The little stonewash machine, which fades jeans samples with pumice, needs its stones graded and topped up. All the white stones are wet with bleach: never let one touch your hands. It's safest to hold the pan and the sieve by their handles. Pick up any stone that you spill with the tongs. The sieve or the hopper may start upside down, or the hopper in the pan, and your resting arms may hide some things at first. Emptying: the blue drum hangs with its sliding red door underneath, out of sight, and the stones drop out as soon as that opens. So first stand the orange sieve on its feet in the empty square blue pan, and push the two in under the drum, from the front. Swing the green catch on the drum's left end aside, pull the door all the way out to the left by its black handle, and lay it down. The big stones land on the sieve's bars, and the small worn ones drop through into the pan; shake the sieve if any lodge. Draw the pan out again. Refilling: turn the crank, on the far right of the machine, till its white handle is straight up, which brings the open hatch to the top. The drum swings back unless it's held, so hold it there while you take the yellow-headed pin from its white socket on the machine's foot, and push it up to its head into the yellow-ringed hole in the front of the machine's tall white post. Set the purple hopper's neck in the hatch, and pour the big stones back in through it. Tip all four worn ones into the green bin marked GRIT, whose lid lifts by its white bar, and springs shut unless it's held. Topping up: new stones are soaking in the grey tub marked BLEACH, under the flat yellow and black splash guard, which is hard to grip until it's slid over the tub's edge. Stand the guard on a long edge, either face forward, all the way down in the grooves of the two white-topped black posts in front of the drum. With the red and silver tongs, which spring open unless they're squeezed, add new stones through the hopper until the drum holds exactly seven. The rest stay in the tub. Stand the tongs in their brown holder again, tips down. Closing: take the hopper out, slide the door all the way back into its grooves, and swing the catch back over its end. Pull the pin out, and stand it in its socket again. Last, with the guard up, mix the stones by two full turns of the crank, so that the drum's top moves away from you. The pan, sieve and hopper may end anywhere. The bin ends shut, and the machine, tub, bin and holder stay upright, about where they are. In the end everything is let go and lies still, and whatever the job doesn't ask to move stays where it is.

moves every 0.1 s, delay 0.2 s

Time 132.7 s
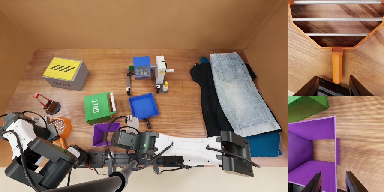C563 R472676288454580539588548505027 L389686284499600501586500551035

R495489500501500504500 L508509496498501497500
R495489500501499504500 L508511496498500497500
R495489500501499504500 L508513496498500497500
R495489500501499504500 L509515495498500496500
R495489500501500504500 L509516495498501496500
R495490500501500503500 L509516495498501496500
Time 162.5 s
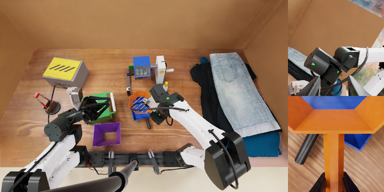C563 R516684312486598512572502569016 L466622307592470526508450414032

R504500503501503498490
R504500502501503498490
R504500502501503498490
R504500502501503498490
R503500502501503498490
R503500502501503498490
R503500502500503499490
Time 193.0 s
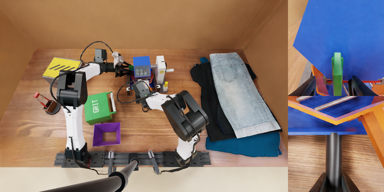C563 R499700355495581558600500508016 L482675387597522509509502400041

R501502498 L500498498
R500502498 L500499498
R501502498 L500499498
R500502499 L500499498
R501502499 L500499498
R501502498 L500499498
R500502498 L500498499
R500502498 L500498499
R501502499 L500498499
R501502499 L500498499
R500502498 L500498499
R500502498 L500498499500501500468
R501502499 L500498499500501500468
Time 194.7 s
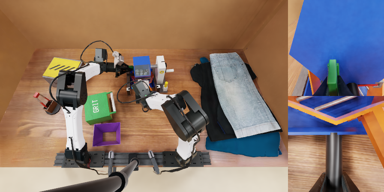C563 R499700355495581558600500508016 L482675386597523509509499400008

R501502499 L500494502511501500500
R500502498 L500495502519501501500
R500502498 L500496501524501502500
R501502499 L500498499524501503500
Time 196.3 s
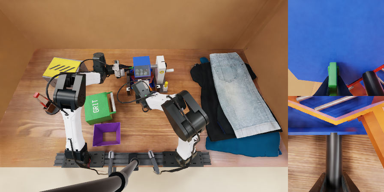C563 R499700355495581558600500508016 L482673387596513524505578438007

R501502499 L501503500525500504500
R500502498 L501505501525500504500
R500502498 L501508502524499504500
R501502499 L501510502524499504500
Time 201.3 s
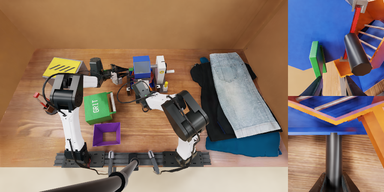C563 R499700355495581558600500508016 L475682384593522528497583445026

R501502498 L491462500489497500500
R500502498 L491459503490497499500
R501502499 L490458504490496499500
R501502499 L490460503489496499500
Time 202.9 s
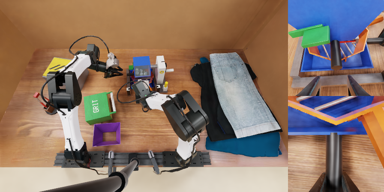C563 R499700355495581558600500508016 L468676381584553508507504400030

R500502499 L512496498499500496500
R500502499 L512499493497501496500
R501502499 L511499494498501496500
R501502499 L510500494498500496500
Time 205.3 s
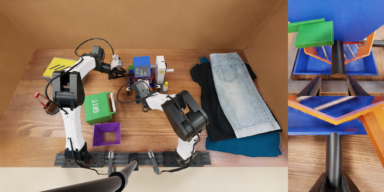C563 R499700355495581558600500508016 L472681381584554508510499400030

R501502498 L503489497501501496500
R501502499 L503488497501501496500
R501502498 L503489497501501496500
R500502498 L503488497501501496500
R500502498 L503489497501501496500
R501502499 L503489497501501496500
R501502499 L503489497501501496500
R500502498 L503488497501501496500
R500502499 L506490497501501496500
R500502499 L509492498501501497500
R501502499 L513495499
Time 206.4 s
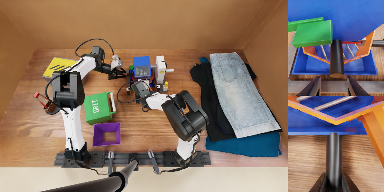C563 R499700355495581558600500508016 L472681381584553508510499400030

R501502498 L515497498
R500502499 L511498498
R501502499 L509500497
R500502499 L508500499
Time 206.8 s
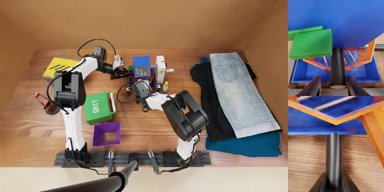C563 R499700355495581558600500508016 L476681381585553507508500400030

R500502498 L509502498
R501502498 L509503498
R501502499 L509504498
R501502499 L507505498
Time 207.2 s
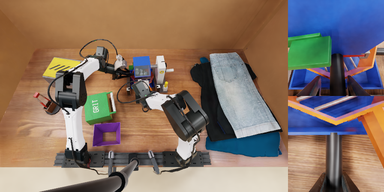C563 R499700355495581558600500508016 L479681381585552508509501400030

R500502499 L505504497
R501502499 L502503497
R501502499 L501501498
R501502499
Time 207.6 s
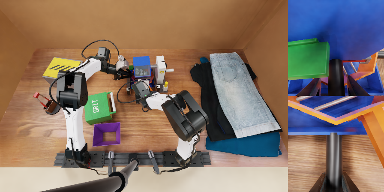C563 R499700355495581558600500508016 L480682381585552508509500400030

R500502498
R500502498
R501502499
R501502499
R501502499
R501502499
R500502498
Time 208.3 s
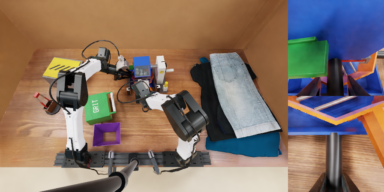C563 R499700355495581558600500508016 L480683381585552507509499400030

R500502499
R501502499
R500502498
R500502499
R500502499
R501502499
R500502499
R501502499
R501502498
R500502498
R500502499
R500502499
R501502499
R501502499
R500502499 L500500500500501501495
R500502498 L500500500500501501495
R501502498 L500499501500501501490
R500502499 L500499502501500500490
R500502499 L500498503502500500490
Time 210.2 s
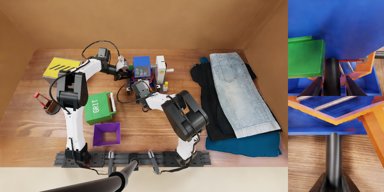C563 R499700355495581558600500508016 L480683380585552506509497400022

R501502499 L500499503502500500491
R500502499 L500499502501500500492
R501502499 L500499502501500500495
R500502499 L500499502501500500495
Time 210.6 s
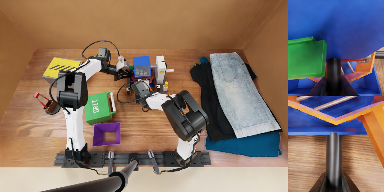C563 R499700355495581558600500508016 L480683380585552507509498400016

R500502499 L500499502501501500505
R500502499 L500499502
R501502499 L500499502
R501502499 L500499502
R501502498 L500499502
R500502499 L500499502
R501502499 L500499502
R501502498 L500499502
R500502499 L500499502
R500502499 L500499502
R501502499 L500499503
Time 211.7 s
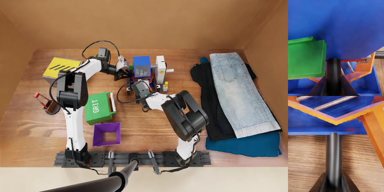C563 R499700355495581558600500508016 L480683380585552506508498400016

R500502499 L500499503
R500502499 L500499503
R500502499 L500499503
R500502499 L500499503
R500502499 L500499502
R501502499 L500499502
R501502499 L500499502
R500502499 L500499502
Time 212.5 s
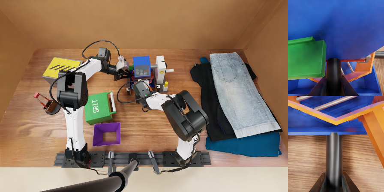C563 R499700355495581558600500508016 L480683380585552506508498400016

R501502499 L500499502
R500502498 L500499502
R500502499 L500499502
R500502499 L500499502
R501502499
R500502499
R500502499
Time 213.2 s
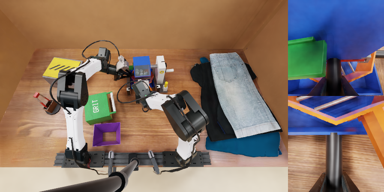C563 R499700355495581558600500508016 L480683381585552506508499400016

R501502499 L494499500
R501502499 L487499499
R500502499 L482499499
R500502499 L478499499
R501502499 L476499500
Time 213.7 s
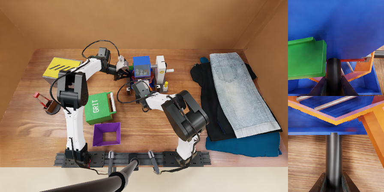C563 R499700355495581558600500508016 L479683380585552505507497400016

R501502499 L477498500
R500502499 L478498500503500501500
R500502499 L478498500
R501502499 L477498500
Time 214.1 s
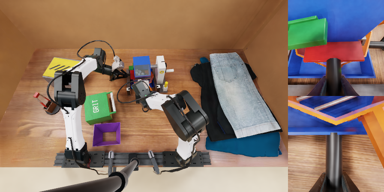C563 R499700355495581558600500508016 L473683379585552505508497400016

R501502499 L477498500
R500502498 L477498500503500500500
R501502499 L477498500
R501502499 L476498500
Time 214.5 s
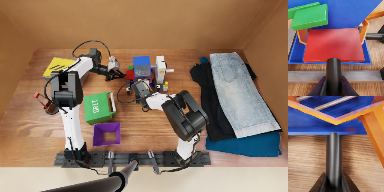C563 R499700355495581558600500508016 L466683379585552505508497400016

R500502499 L477498500
R500502498 L479497501503500500500
R500502499 L482497501503500500500
R500502498 L485497501
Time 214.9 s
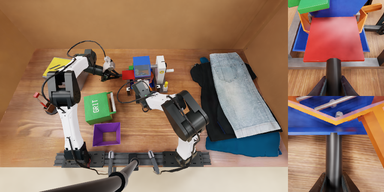C563 R499700355495581558600500508016 L459682379585552505508498400016

R500502499 L486498500
R500502499 L486498500
R501502499 L487498500
R501502499 L487498500
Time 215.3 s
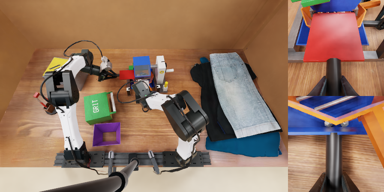C563 R499700355495581558600500508016 L457682378585552505507499400016

R500502499 L489498500
R500502498 L492498501
R500502499 L494498501
R501502499 L495498500
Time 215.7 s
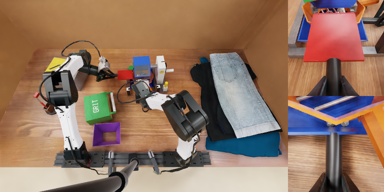C563 R499700355495581558600500508016 L454682378585552506507500400016

R500502499 L495498500
R500502499 L495498500
R501501499 L495498500
R500502499 L495498500
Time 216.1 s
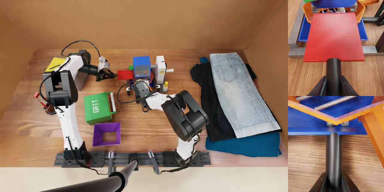C563 R499700355495581558600500508016 L454682378585552506507500400016

R500502499 L495498500
R500502499 L496498500
R500502499 L498499500
R500502499
R500502499
R501502499
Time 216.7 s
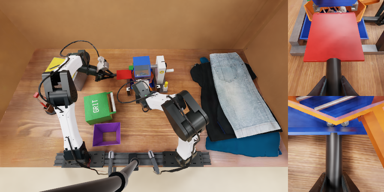C563 R499700355495581558600500508016 L453682379585552507508500400016

R501502499 L495496502500492500490
R500502499 L489494505500485500490
R500502499 L485491502495479500490
R500502499 L483483502494476500490
R501502499 L483486503494474501490
R500502499 L483495501492473500490
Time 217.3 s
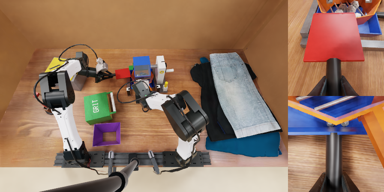C563 R499700355495581558600500508016 L449684382583551522523505403015

R500502498 L483509500490472500490
R500502499 L481517501490472500490
R501502499 L481523502490472500490
R500502499 L481523502491473500490
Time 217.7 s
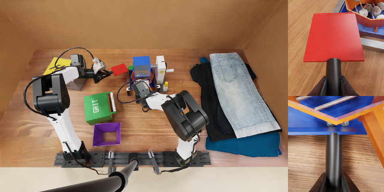C563 R499700355495581558600500508016 L445687385575551541545505411016

R500502499 L483517501493478500490
R501502499 L486514500494483501490
R501502499 L489513500496487501490
R501502499 L491514499497489501490
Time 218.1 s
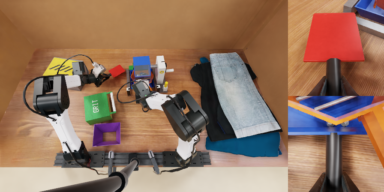C563 R499700355495581558600500508016 L441694386566553553563501422016

R500502499 L492516498496491501490
R500502499 L494516496495492501490
R500502499 L495518496496494501490
R501502499 L496519495496495501490
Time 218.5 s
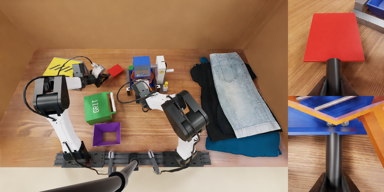C563 R499700355495581558600500508016 L440696387562553557567501426016

R501502499 L497520495496496501490
R501502499 L497520495496496501490
R500502498 L497517495496496502490
R500502499 L497514494496496502490
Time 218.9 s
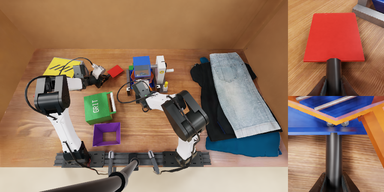C563 R499700355495581558600500508016 L440699388562553558568501426016

R501502499 L497511495497497501490
R500502499 L498510495497497501490
R501502498 L498510495497497501490
R500501499 L498509495497497501490
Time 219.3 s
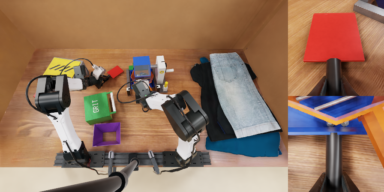C563 R499700355495581558600500508016 L440700388562554558568500427016

R501502499 L498509495497497501490
R500502499 L498509495497497501490
R500502498 L498509495497497501490
R500501499 L498509495497497501490
R501502498 L498508496498497501490
L498508496498498501490
R500502499 L498508496497498501490
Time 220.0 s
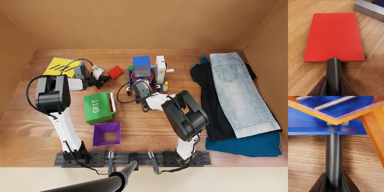C563 R499700355495581558600500508016 L440700387561553558569500427016

R500501499 L498508496497498502490
R500501499 L498508496497498502490
R500501499 L498508496497498502490
R500501499 L498508496497498502490
R500502499 L498508496497498502490
R500501499 L498507496497498501490
R500501499 L497507496497498501490
R502501486 L497507496497498501519
R503501474 L498507496497498501519
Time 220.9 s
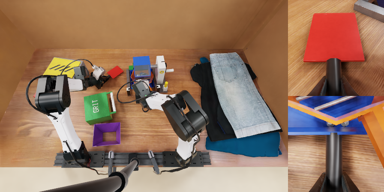C563 R499700355495581558600500508016 L440700387561553558569500427016

R506501465 L493493491497498501514
R505499461 L486480488498497502500
R506499462 L482467486499498502500
R507499459 L485469494503499502500
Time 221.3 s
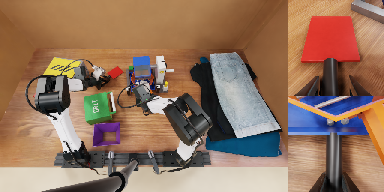C563 R500700348494581559599500511016 L439700384561556556569496428033

R508499455500503500490 L492470503508501502500
R507499465500503500490 L499473507509503501500
R507498466500504501490 L501475506508503500500
R508498462500504501490 L501475507508503500500
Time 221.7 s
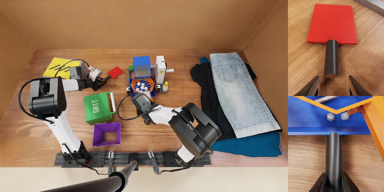C563 R500700335494581558599500512016 L435698381558560555572494431033

R508498467500504500490 L501475507508503500500
R507498466501504501490 L501475507508503500500
R507498465501504501490 L501475507508503500500
R508498468501503501490 L501475507508503500500
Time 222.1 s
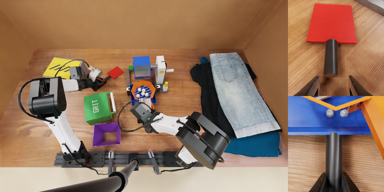C563 R501700323494581558599499511016 L435698381558560555572495430033

R507498472501503501490 L501475507508502500500
R507498475501503501490 L501477507507502500500
R508498476501503502490 L501483505505502499500
R507498480501503502490 L501488504504502499500
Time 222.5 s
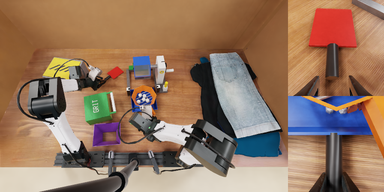C563 R502700314495582558599499510016 L435695382558558557571497430033

R506498486501503502490 L501489504504502499500
R507499490501503502490 L502489504503502499500
R509499491501503502490 L501489504503502499500
R510500491 L501488504504502499500
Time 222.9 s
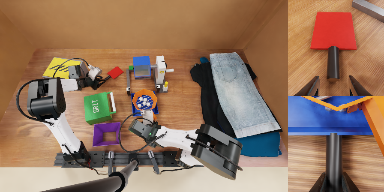C563 R504700309495581558599499510016 L435695381558559557571498430033

R510500492 L501488505504502499500
R510500492 L501488505504501499500
R511501491 L501488505504501499500
R510501493500503501490 L501488505504501499500
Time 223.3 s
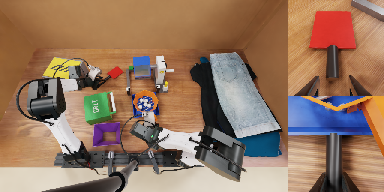C563 R505700307495581559599499511016 L435695381558559556571498430033

R508500495499503501490 L501488505504501499500
R507500496499503501490 L501488505504501499500
R506500496 L501489504503501499500
R505500497 L501491504503501499500
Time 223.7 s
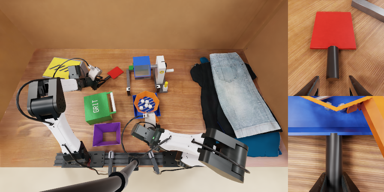C563 R506700306495581559599499510016 L435694382558558557571499429033

R505501497 L501494503
R505500497 L500496503
R505501497 L500496502
R505501497 L500497502
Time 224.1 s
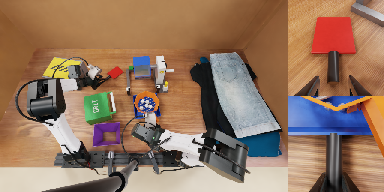C563 R506700306495581559599499510016 L435693382559557558570499429033

R505501497 L500497502
R505501497 L500497502
R505500497 L500497502
R505501497 L500497502
R505501497 L500497502
R504501498 L500497502
R504501498 L499498502
R504501498 L499498502
R504501498 L499498502
R504501498 L499498502
R504500498 L499498502
R504501498 L499498502
R504501498 L499498502
R504501498 L499498502
R504501498 L499498502
R504501498 L499498502
R504500498
R504501498
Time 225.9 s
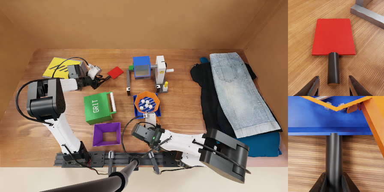C563 R507700306495581558599499510016 L435692382559556558570500429033

R504501498
R504501498
R504501498500502501519
R504500498500502501519
R503499499500502501514
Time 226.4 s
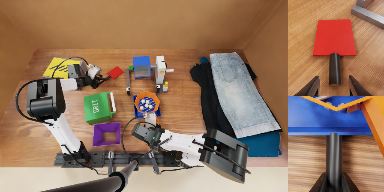C563 R507701306495581558599499510019 L435692383559556558570500429033

R499497500501502503500
R498497501501501503500
R498497501501501503500
R496484494501501504500
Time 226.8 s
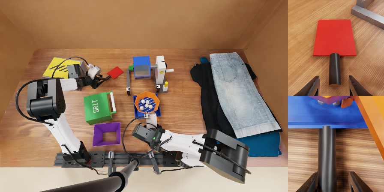C563 R508701305497582557600497509033 L435692383559556558570500429033

R493471488502501505500
R486460487503502508500
R484448500505506517500
R486440511505510523500
R489451513505508521500
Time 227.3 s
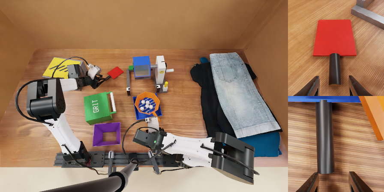C563 R512695298499585552599494511033 L435692383559556558570500429033

R492461521504508520500 L511495491499498500500
R498468527502508518500 L521489483498496500500
R501468532501508519500 L530487473496493501500
R496470526503504515500 L527497475495494501500
